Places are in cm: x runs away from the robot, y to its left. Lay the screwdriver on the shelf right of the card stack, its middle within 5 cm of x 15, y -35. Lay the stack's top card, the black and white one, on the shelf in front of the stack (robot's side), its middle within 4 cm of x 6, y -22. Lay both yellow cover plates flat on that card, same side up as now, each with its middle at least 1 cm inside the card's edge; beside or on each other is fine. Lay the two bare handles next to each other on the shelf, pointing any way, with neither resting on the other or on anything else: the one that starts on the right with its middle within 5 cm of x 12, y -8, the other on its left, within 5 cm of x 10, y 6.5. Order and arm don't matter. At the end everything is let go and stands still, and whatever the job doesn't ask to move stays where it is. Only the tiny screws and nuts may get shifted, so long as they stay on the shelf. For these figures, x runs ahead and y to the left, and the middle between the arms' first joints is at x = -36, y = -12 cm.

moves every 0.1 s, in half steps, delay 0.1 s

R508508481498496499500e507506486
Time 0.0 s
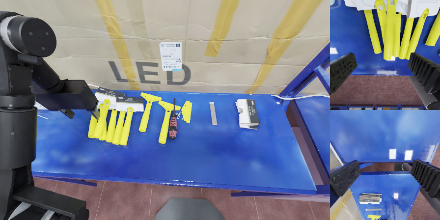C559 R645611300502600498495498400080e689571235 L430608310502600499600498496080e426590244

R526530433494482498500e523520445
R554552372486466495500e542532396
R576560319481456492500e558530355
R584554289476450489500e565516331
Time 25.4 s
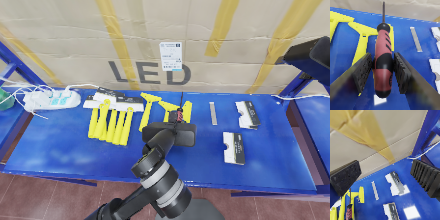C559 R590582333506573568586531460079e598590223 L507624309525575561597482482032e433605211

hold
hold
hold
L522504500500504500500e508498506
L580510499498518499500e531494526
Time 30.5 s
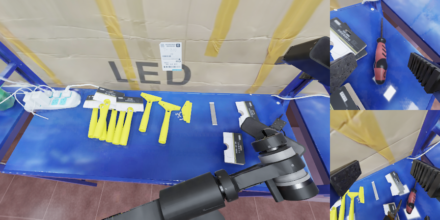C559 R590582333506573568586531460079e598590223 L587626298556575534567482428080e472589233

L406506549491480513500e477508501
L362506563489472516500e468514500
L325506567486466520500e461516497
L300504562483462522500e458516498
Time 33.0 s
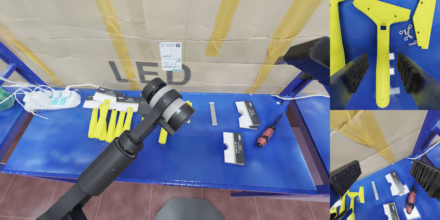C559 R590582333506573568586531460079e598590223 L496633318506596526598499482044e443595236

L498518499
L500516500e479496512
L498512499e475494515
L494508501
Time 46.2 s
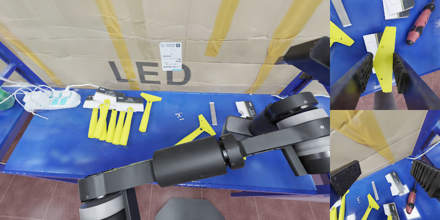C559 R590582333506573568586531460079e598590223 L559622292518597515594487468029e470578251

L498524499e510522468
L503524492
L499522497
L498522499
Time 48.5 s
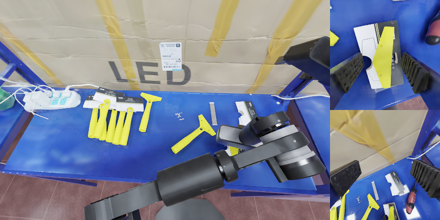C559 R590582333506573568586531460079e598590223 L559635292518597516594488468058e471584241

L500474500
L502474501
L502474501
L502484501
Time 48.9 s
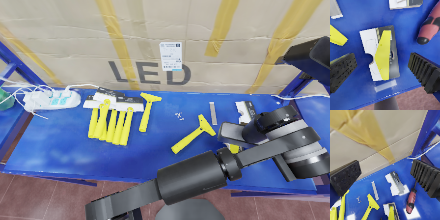C559 R590582333506573568586531460079e598590223 L558630292518597515594488467080e472583242

L502496501
hold
hold
L486498510e496504499
L449494535500498500500e478514497
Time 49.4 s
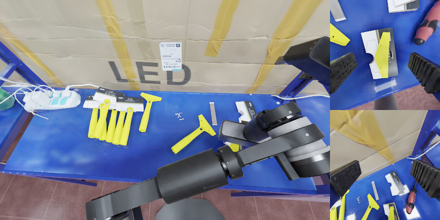C559 R590582333506573568586531460079e598590223 L558628292518597516594488468080e472583242

L399492566503494499500e458526491
L347492589504488501500e438534484
L301494596504484505500e429538480
L268492591505480506500e425536475
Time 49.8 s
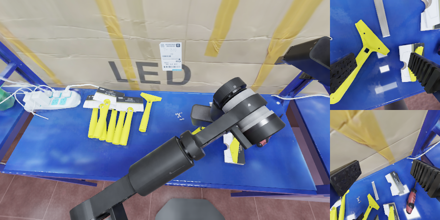C559 R590582333506573568586531460079e598590223 L533625307516597519595489471080e463588240

L254492572506478509500e425534471
L267490546505480511500e432528472
L311488525504484508500e445520477
L381492511503488507500e467512485
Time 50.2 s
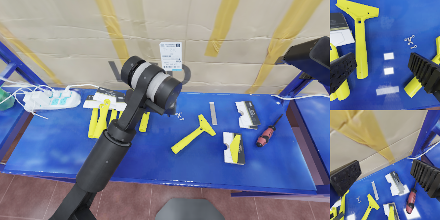C559 R590582333506573568586531460079e598590223 L485622321507597525599497484080e449594235

L454498503501494503500e487504494
L492500502
hold
hold
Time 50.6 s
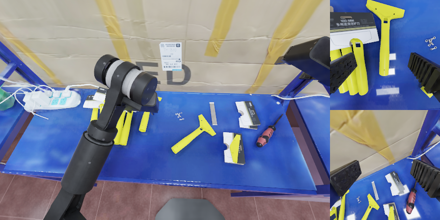C559 R590582333506573568586531460079e598590223 L474622322504597526599499488080e445595234

hold
L502510501500502500492
L502518504500502500492
L502522501500502500484
L502522501500502500484e462502506
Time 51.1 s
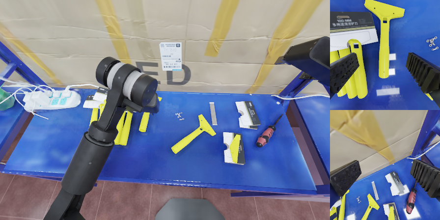C559 R590582333506573568586531460079e598590223 L475624322504596526599499487070e444596233

L500522500500500500484e457500509
L493522503501502503484
L496522502499500502488
L500522500499500502494
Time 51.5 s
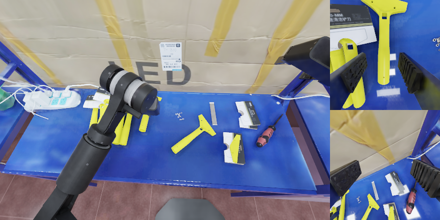C559 R590582333506573568586531460079e598590223 L475628323505596526599499486048e439596233

L500522500e476502500
L498524499e473502501
L493524500
L498522499
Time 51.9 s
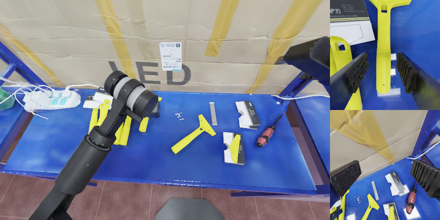C559 R590582333506573568586531460079e598590223 L475633323504596526599500486043e436597233

L501518498
L498516499
L498512499e482500502
L498508499e481498504
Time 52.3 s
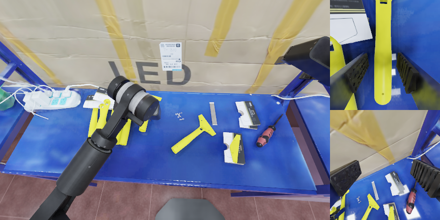C559 R590582333506573568586531460079e598590223 L475637323504597526599499486043e435597232

L497504501500500500492
L499502502500500500492
L500500500500500500484
L500500500500500500484
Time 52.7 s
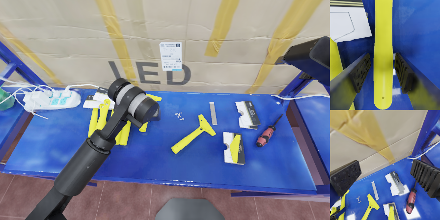C559 R590582333506573568586531460079e598590223 L475638322504597525599499486037e433597233

L499500502500500500484
L500500500500500500484
L500500500500500500492
L500500500500500500492
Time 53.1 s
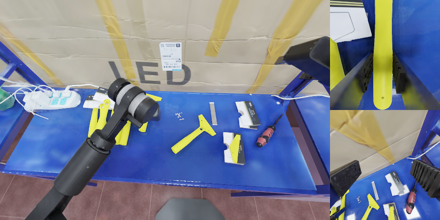C559 R590582333506573568586531460079e598590223 L475638322504597525599499486026e433597233

L503496499500500500492
L507492500
L517492500
L524496500
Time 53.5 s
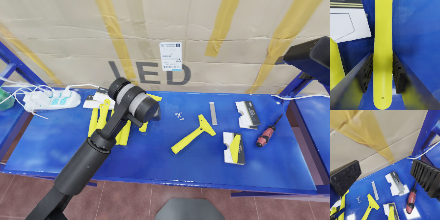C559 R590582333506573568586531460079e598590223 L475638322504597525599500486026e433597233

L526498501
L524498500e500496510
L516498499e490496510
L512498501
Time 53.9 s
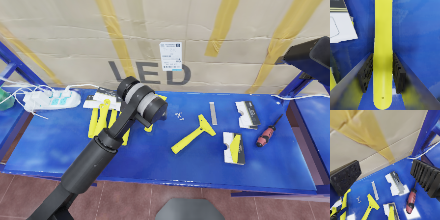C559 R590582333506573568586531460079e598590223 L481637322505597525599499486026e436596235

L514498500
L516498499
L516496499
L514494500
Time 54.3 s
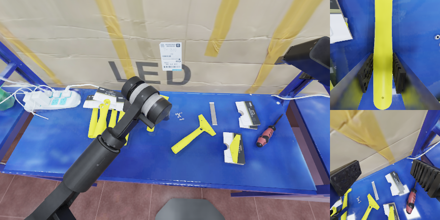C559 R590582333506573568586531460079e598590223 L483636322504597525599499486026e436596235

L513494502e491494513
L509496501e485494514
L503488502
L504480501
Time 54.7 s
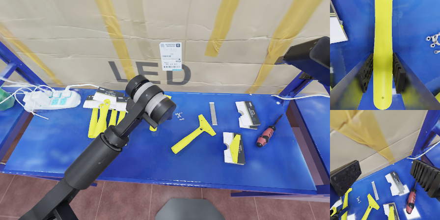C559 R590582333506573568586531460079e598590223 L486635322504597525599499486026e436595238

L504476501
L504476501
L503486502
L502494501e490496508
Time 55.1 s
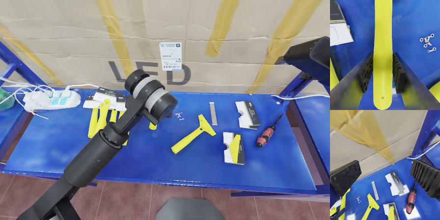C559 R590582333506573568586531460079e598590223 L486632322504597525599500486026e436594239

Le489498505
hold
hold
hold
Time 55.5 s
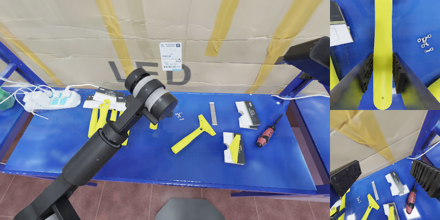C559 R590582333506573568586531460079e598590223 L487631322504597525599499486026e436593240

L506504470502496501490e499512480
L517508400502488501490e496532439
L525510343498484499490e494546406
L519508365497488498490e495536419
L511506437e497516462
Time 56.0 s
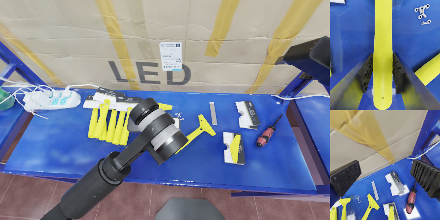C559 R590582333506573568586531460079e598590223 L489630305502596527600500495026e435599230

L504504483
hold
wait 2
L500508500
L500516500
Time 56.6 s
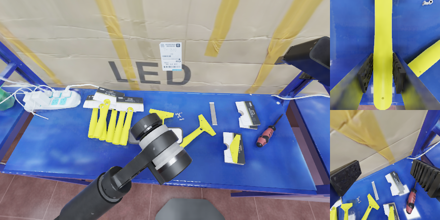C559 R590582333506573568586531460079e598590223 L491631297502597526600499496026e435601225

L500520500
L498520499
L498518499
L498516499
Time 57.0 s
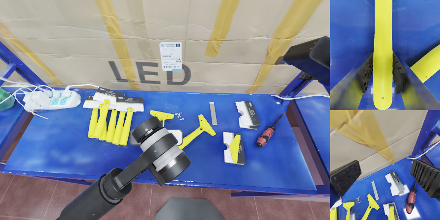C559 R590582333506573568586531460079e598590223 L491635297502597526600499496026e434601224

L498512499
L498510499
L500506500500500500517
L500502500500500500517e506502492
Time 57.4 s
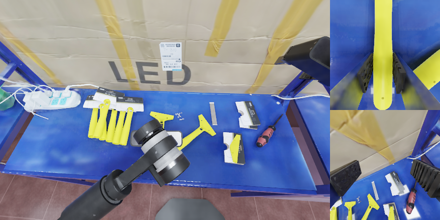C559 R590582333506573568586531460079e598590223 L491637297502597526600499496031e433601223

L500500500500500500507e507502493
hold
hold
hold
